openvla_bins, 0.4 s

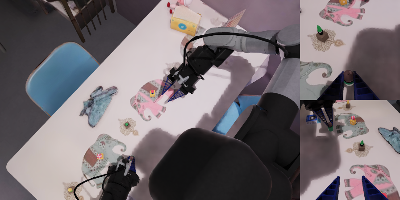R 65 -13 1001, -65 69 32, -66 -72 21, 36. L -75 237 1019, 28 -58 77, 94 33 -10, 17. Camera 1115, 0 -29 -96

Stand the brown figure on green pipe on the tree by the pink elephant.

120 136 132 128 128 128 88 136 102 128 127 134 147 0
